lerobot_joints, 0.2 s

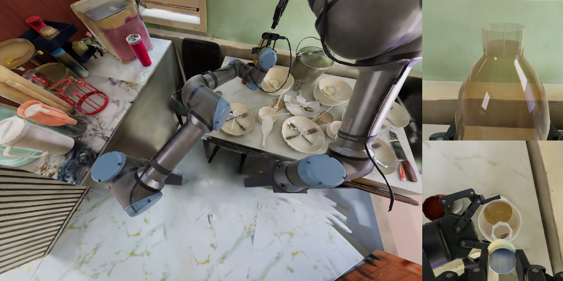R joints -76 -131 -38 -103 90 -46, 769 -323 292, 0 0 -100, 87 -50 0, 31. L joints -131 -167 -28 -10 117 -12, 788 -310 156, 92 -19 -35, -21 -98 0, 76. Camera -70 3 648, 38 2 -92, 2 -100 -1
{"right_j1.pos": -75.5, "right_j2.pos": -131.5, "right_j3.pos": -37.6, "right_j4.pos": -102.5, "right_j5.pos": 89.8, "right_j6.pos": -45.9, "right_grip.pos": 36, "left_j1.pos": -130.9, "left_j2.pos": -166.9, "left_j3.pos": -28.2, "left_j4.pos": -9.9, "left_j5.pos": 117.3, "left_j6.pos": -12.0, "left_grip.pos": 87}

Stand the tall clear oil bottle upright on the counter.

{"right_j1.pos": -75.2, "right_j2.pos": -132.1, "right_j3.pos": -36.7, "right_j4.pos": -102.7, "right_j5.pos": 89.8, "right_j6.pos": -45.6, "right_grip.pos": 20, "left_j1.pos": -130.9, "left_j2.pos": -166.9, "left_j3.pos": -28.2, "left_j4.pos": -9.9, "left_j5.pos": 117.3, "left_j6.pos": -12.0, "left_grip.pos": 74}
